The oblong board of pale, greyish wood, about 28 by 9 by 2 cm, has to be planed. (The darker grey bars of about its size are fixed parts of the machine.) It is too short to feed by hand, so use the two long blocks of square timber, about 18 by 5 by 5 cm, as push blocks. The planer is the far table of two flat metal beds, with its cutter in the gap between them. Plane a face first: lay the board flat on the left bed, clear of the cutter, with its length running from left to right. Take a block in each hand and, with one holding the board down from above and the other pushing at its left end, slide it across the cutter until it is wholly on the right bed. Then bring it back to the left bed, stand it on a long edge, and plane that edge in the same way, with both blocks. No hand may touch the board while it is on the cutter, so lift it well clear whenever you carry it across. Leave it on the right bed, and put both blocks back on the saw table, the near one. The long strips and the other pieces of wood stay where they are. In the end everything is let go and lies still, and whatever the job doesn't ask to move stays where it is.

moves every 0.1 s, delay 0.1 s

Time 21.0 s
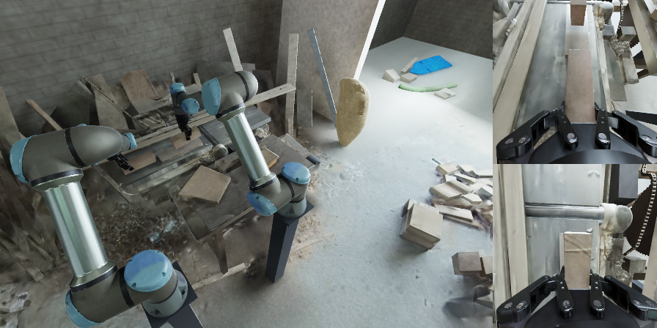C545 R417727528497600498561500421047 L350735475529593523561500421057

L500503500
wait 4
L500501501
R499501500 L501502501
R499504501500498500490 L503504502
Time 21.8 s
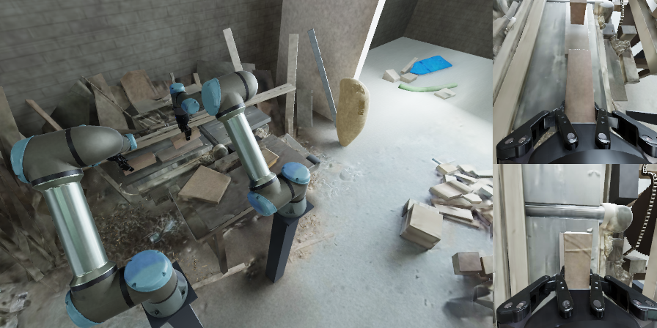C545 R417727528497600498561500421047 L350736475529593523561500421057

R498507501 L505505504500499500490
R499509501 L506506505
R499510501 L506506505
R500509500 L506504504
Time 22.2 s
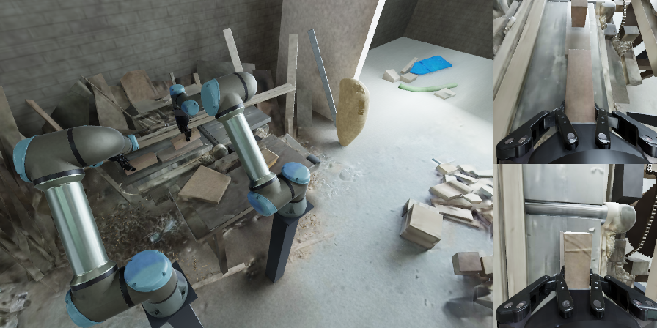C545 R416730528497600498563500422047 L352738477529593523562500421057

R501508499 L506502505
R501505499501499498490 L506500504
R501503500503499497490 L505500504
R502501501503500496490 L504500504
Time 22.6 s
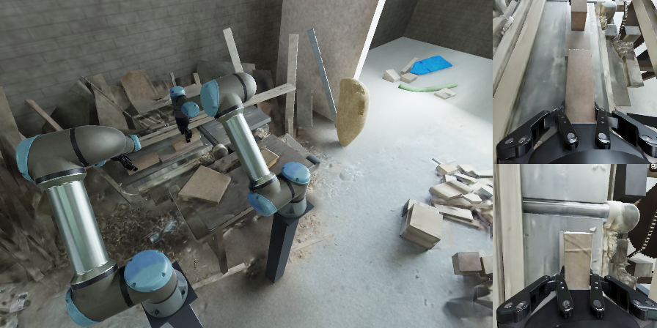C545 R416732528499600500564500423047 L354739478529593523562500421057

R503501501502501497490 L504500503
R507501504501500497490 L508500506
R510501507502500498490 L511500508
R517500513 L518500513
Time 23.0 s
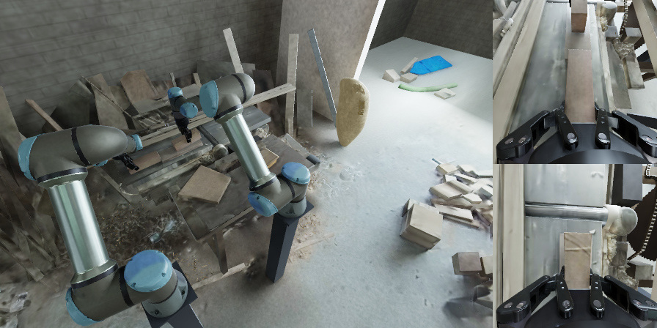C545 R418732529503600502564500423047 L357739480529593523562500422057

R522500517501501498490 L522500517
R527498521501500498490 L527500521
R528499521502500497490 L527500522
R530499523502500498490 L529500523
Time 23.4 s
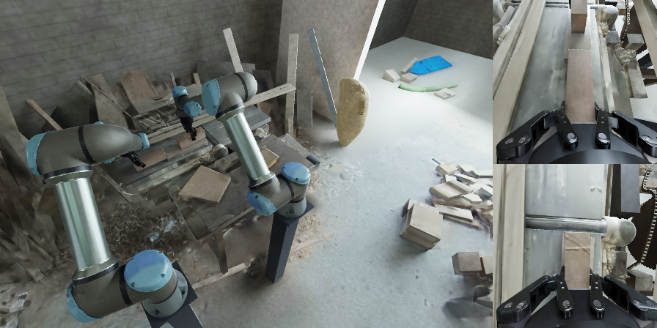C545 R427732536505600504563500423047 L365739487529593523562500422057

R529499523502500498490 L529500523
R530498523502500498490 L529500523
R529498522 L529500523
R529498522502501498490 L529500523
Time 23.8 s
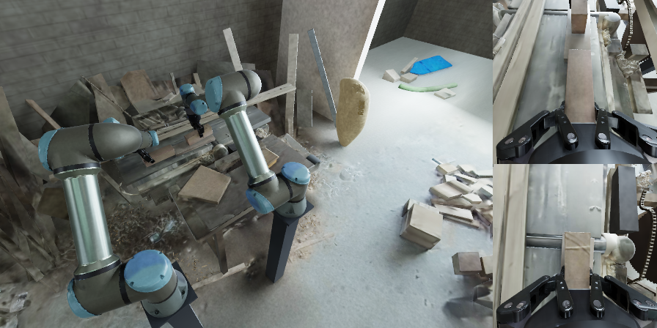C545 R437732544508599507564500423047 L376739495529593523562500422057

R529499522501501498490 L529500523
R530499522502500497490 L529500523
R530499523 L530500523
R530499523502500498490 L530501522
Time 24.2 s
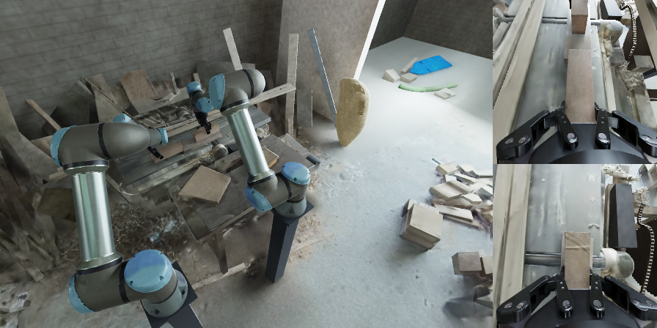C545 R447732552511599509564500423047 L386738503529593523562500422057

R529499522 L530501522
R529499522502500498490 L528500522
R529499522502500498490 L529500523
R530499522502500497490 L529500523
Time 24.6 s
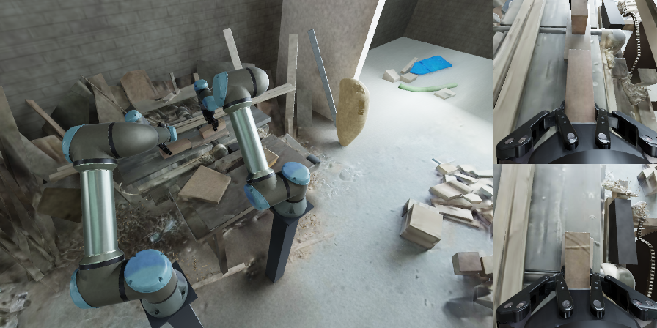C545 R457732560513599511564500423047 L397738512529593523562500422057

R530500522 L529501522
R530501522501500498490 L529500522
R529501523501501498490 L530501522
R529500523502501497490 L530500523
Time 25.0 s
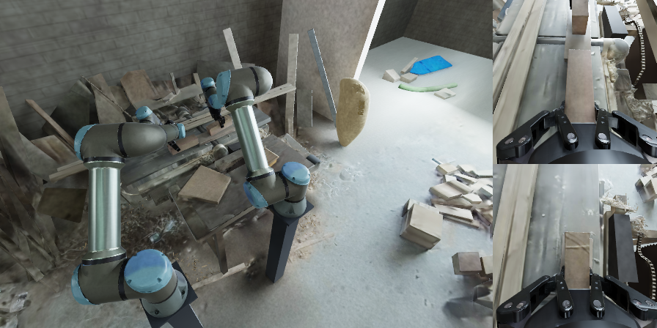C545 R468732568515598512564500423047 L407738520529593523562500422057

R529500522 L530501522
R530500522502500498490 L529500522
R530501522 L529501522
R530500523502500498490 L529500522
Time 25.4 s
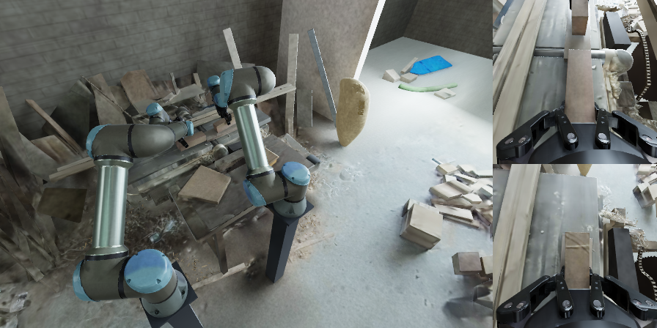C545 R478732576518597515563500423047 L418738528529593523562500422057

R529500522501500498490 L530501522
R529500522502500497490 L529501522
R529500522 L529501522
R526500519502500498490 L525501519
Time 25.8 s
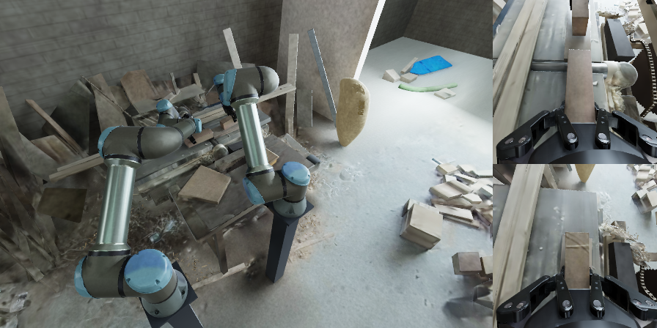C545 R488732584521596517563500423047 L428739536529593523562500422057

R522500517501500498490 L522500516
R514500511 L514501510
R510501507501501498490 L509500506
R505501502 L504501502
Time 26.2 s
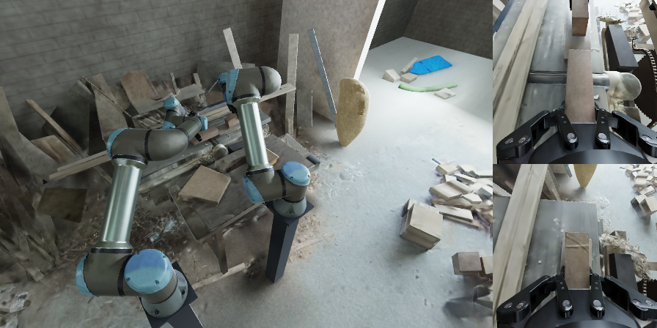C545 R494732589522596518564500423047 L434739541529593523562500422057

R503501501 L502500501
hold
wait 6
R500496500499500501490 L499500499
R500493500 L498500498
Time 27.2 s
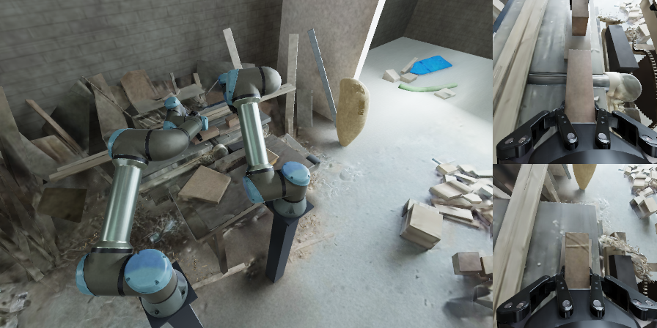C545 R494732589523596518563499422047 L434739541529593523562500421057

R502475499498500503490 L493495495
R503459499498501504490 L489488493
R512445488499507504490 L480480487
R519442478500513503490 L475478482
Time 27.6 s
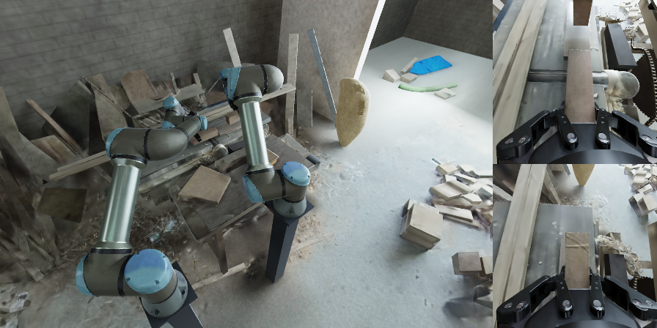C545 R496722587520597514561499421047 L431737538529593523562500421057

R534447461501522502490 L461484471
R542456452500526502490 L451490464
R549473443501530501490 L441496455
R550482441501531502490 L438496453
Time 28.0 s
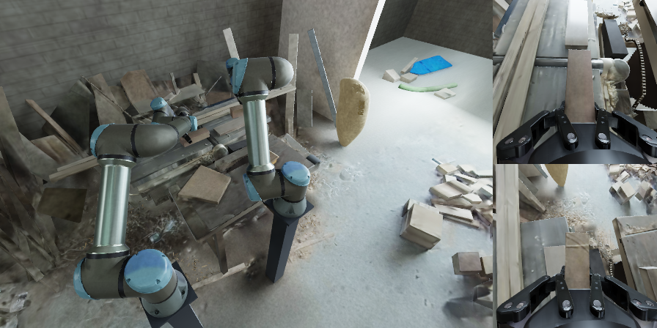C545 R510706570521597508534500406047 L415733526529593523562500421057

R551492440501532502490 L436496452
R551494441501532502490 L436496453
R551497441500531502490 L437496452
R550497441500531502490 L437496452
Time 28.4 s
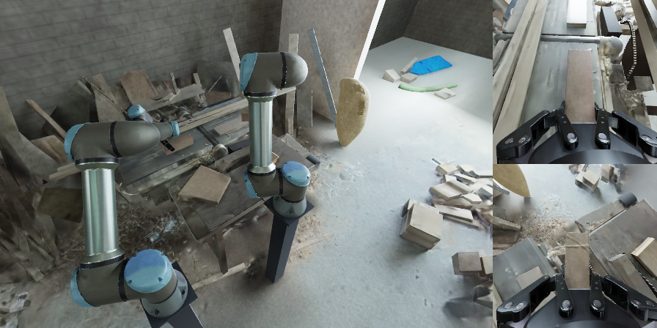C545 R529705547521598499494500400047 L392733508529593523562500421057

R549497441500531502490 L437496452
R549498441501531501490 L436497452
R544502447501528501490 L437497451
R540507454501525501490 L438497451
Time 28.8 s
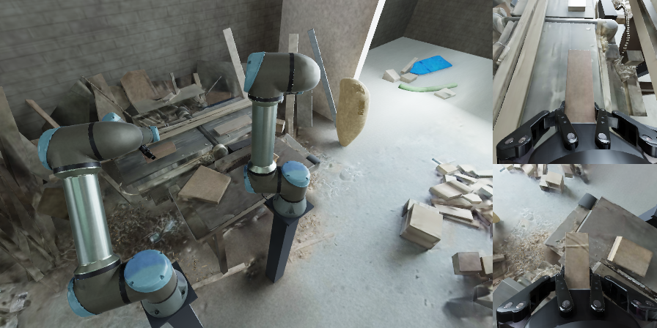C545 R546705526517598492457500410047 L370733490529593523562500421057

R528519468501518501490 L444502456
R521528477501513501490 L449507461
R510534489501506501490 L463509472
R506534494500503501490 L473510478
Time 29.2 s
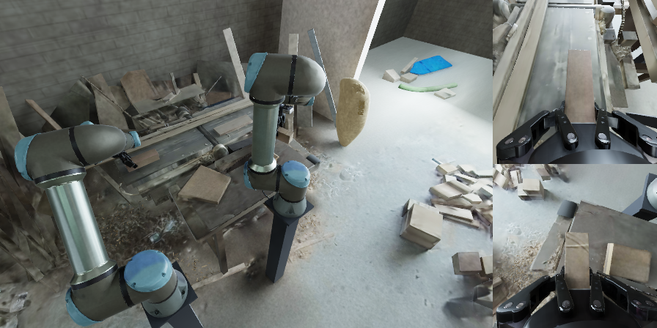C545 R555714515514598489441500420047 L351735476529593523562500421057

R501529500 L487512489
R500524501 L493515493
R500518501 L498513498
R500515501 L499509498
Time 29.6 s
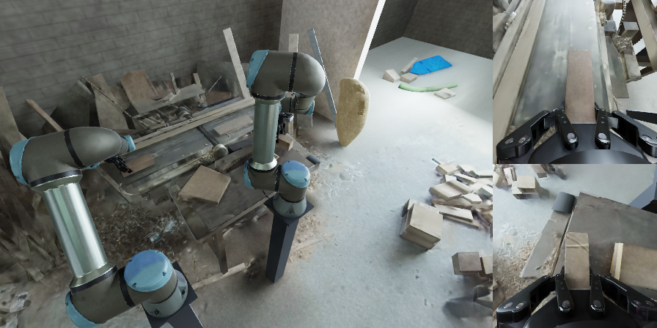C545 R555724515514598489440499420047 L348739473529593523562500421057

R500509501 L499504499500499499519
R500505501 L499501499500499499519
R500501501501500500519 L499500499500499500519
R500501501500500500519 L499500499500500500515
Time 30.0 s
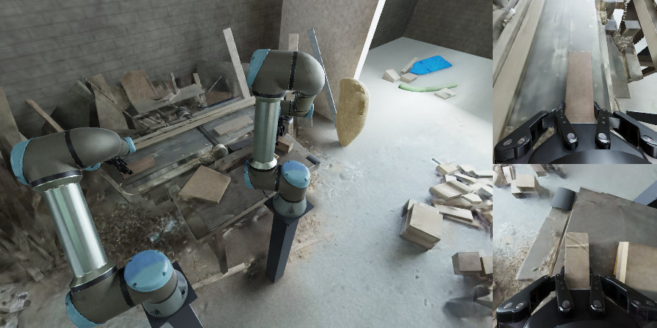C545 R555726515514598489440499420047 L348740473530593523562500422073

R500500501500500500519
R500499501500500500514
R500498501
R500498501
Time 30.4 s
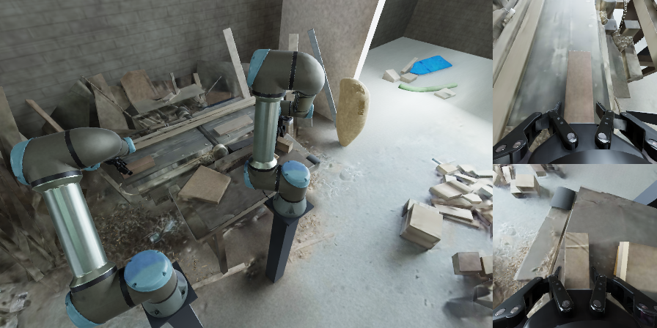C545 R555727515513598489440499420065 L348740473530593523562500422076

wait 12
R500496500 L500496500
R500492500 L500493500
R500477501 L499477500
R500464501 L499463501
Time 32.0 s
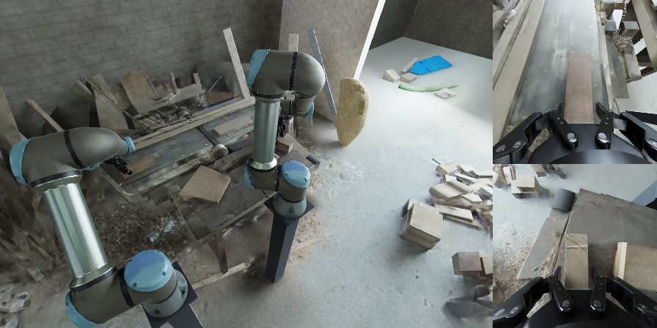C545 R555723515513598489440499420065 L348738473530593523562499422076

R497457504501499500500 L502446502
R494460505501497500500 L505441503499500499500
R480473516501491501522 L517436509496500497500
R469483524502485502522 L527436515494500495500
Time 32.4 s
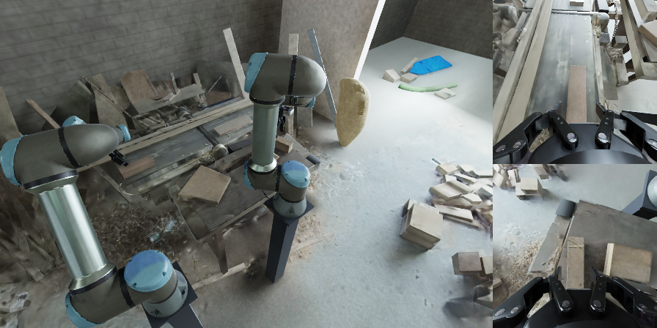C545 R553709517514599491443500418066 L349718474531593521562497422076

R452494536503477503522 L542436521492501493500
R444498542504473504509 L549437524490501492500
R437500547504470504500 L555443526488501491500
R437501548504470505500 L555449527488500491500
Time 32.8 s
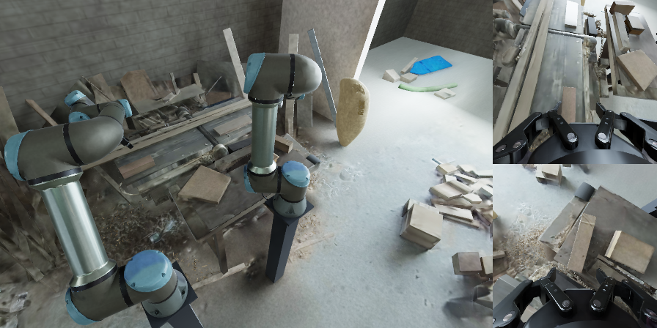C545 R533708532511599499472502404087 L366694482540591510561481423076

R436500548504469504500 L555468526488500491480
R436501548503469504500 L555477527488500491480
R436500547504469504500 L555491526488500490480
R436501547504470505500 L554497526488500490494
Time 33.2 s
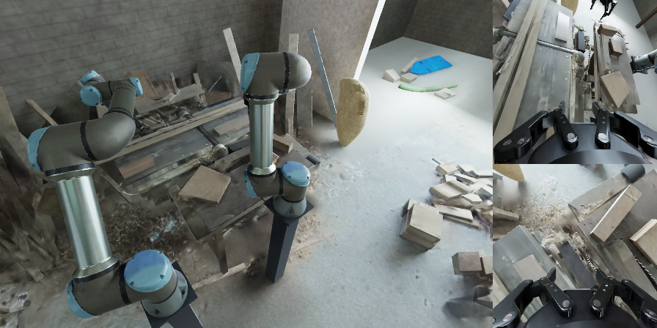C545 R510707549504600507511506401087 L386683491551586496558463427056

R437501546504471505500 L548502522489500492500
R437501546503471504500 L542502520491501493500
R444506541503473503500 L529502514494501495500
R450511536503476503500 L521503510495500496500
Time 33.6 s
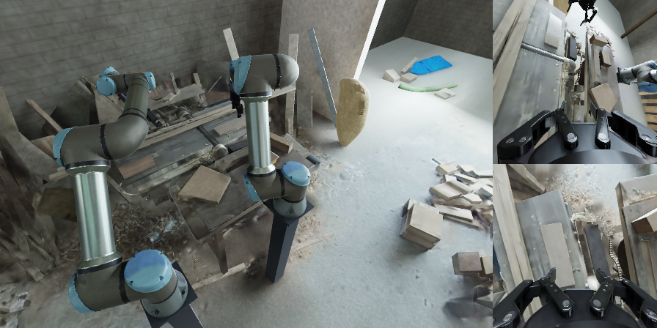C545 R487708566495599512546513412087 L401683498558580486553449432056

R465524526502483502500 L510502505497500498500
R475532518502488502500 L506502503
R488538509501494501500 L502502501
R494535505 L501502501
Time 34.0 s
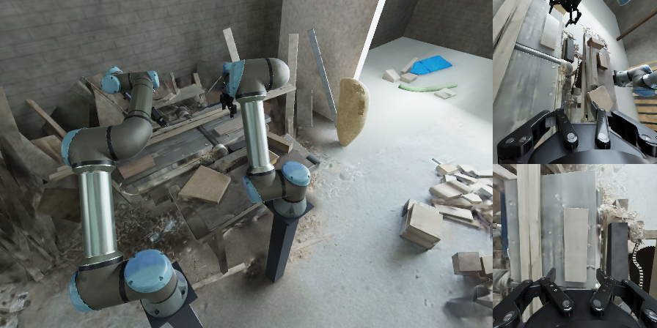C545 R476717573490599513560517422087 L403684500560579484552447433056

R499528500 L501502501
R500520499
R500510499
R500506500
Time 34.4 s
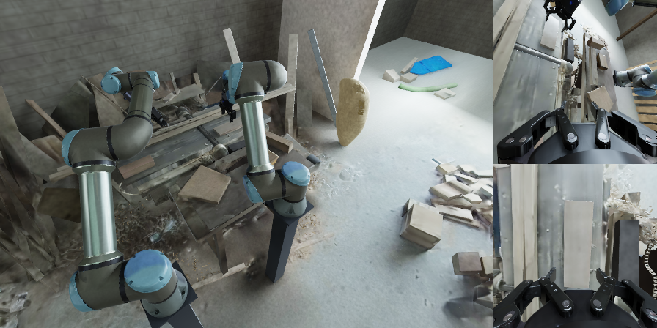C545 R476725573490599513560516422087 L404684500560579484552447433056

R500502500
hold
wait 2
R499503500
R498505500
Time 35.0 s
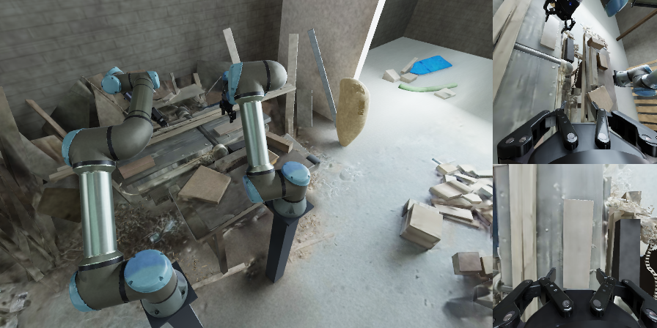C545 R476726573490599513560516422087 L404684500560578484552447433056

R497515500500501500500
R497523500500502500500
R498531499
R499533499
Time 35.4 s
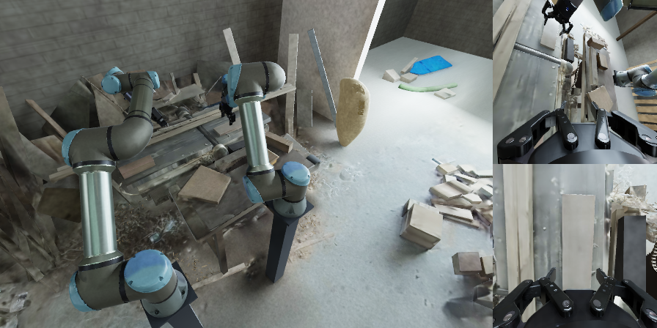C545 R475733573490599513559516421087 L404684500560578484552447433056

R500530499
R501525500
R500515500
R500509501
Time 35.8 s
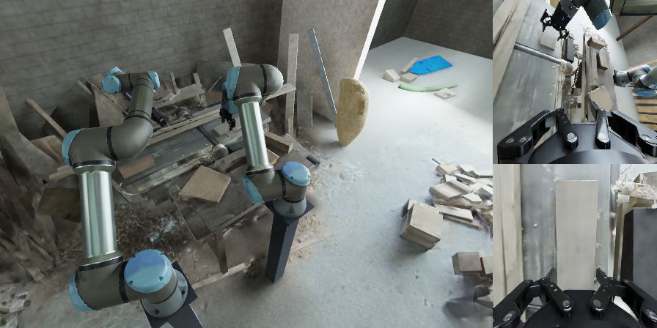C545 R475742573490599513559516421087 L404684500560578484552447433056

R498504503
R497502505
R497500504
hold
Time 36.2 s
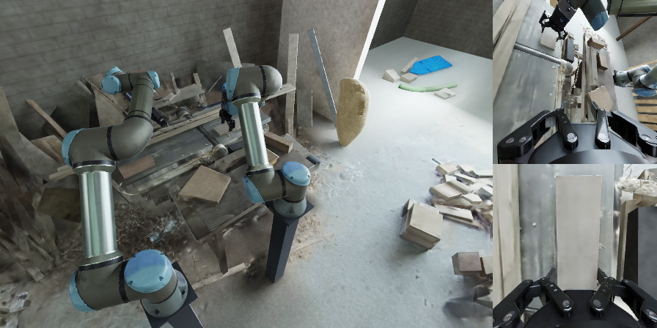C545 R474743575490599513559516421087 L404684500560578484552447433056

R500503500496500497500
R501507500493500495500
R501509500491500493500
R501509500491500493500
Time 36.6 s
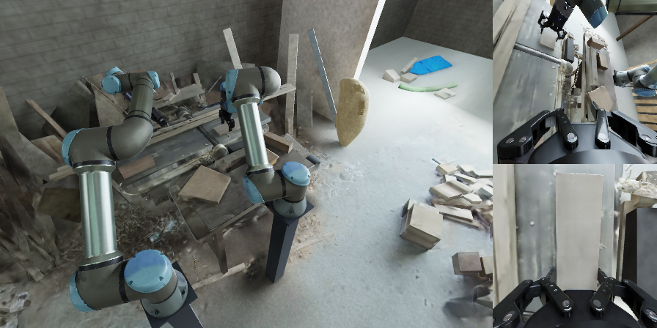C545 R474745575495600506560508420087 L404684500560578484552447433056

R500506500494500495500
R500503500497500498500
R500501499499501499460
R500500500499501500460
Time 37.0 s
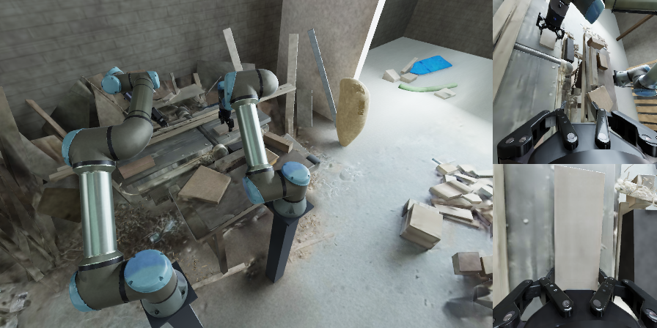C545 R474746574500600501560501420087 L404684500560578484552447433056

R500500500500500500460
R501500500500500500460
R502500500500500500460
R502500500500500499460
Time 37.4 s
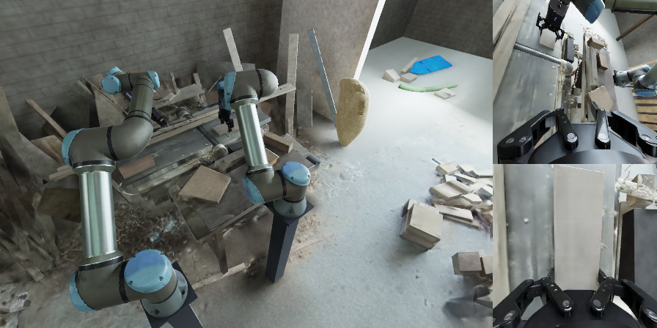C545 R474746574500600500560501420086 L404684500560578484552447433056

hold
hold
hold
hold
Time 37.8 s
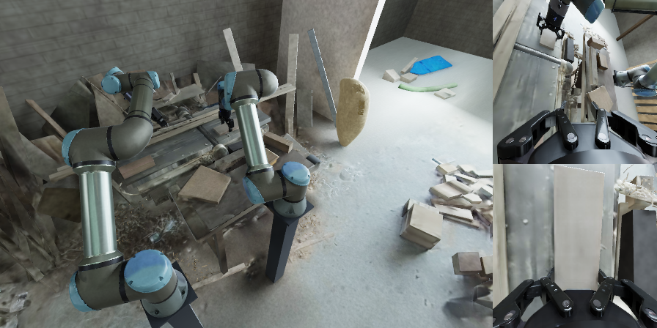C545 R474746575500600501560500420085 L404684500560578484552447433056

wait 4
R499492500
R499485500
R499465501
R500451502
R501439500502500502490
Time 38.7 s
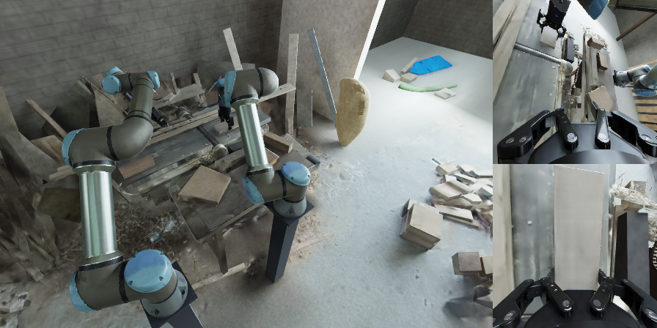C545 R474736574501600500560500420085 L404684500560578484552447433056

R502437498503500503490
R502442488510500508490
R502449479516500512490
R491464460523500518490
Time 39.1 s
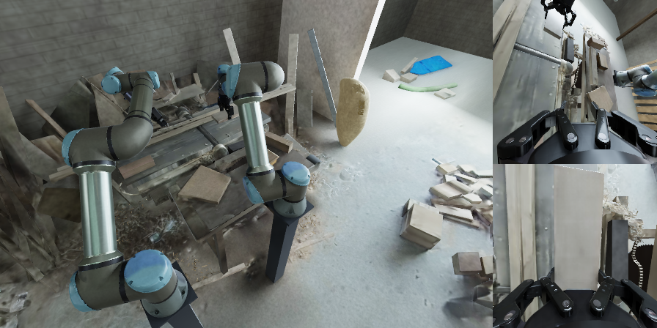C545 R474716570492599511559513421085 L404684500560578484552447433056

R481474449526500520490
R468488434527499521490
R462492430528499521490
R458496427527499521490
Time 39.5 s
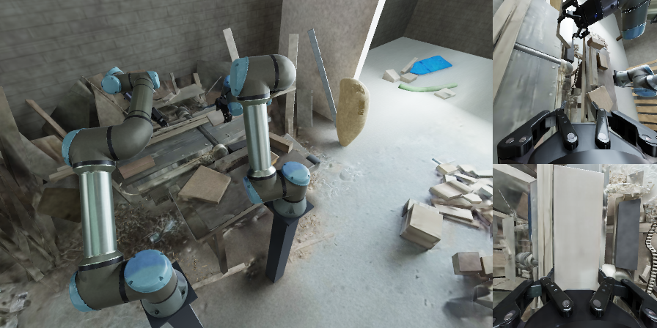C545 R465710549468585542551553433085 L404684500560578484552447433056

R458496427527499521490
R454497430522499517490
R452498433518499514490
R446499441511500509490
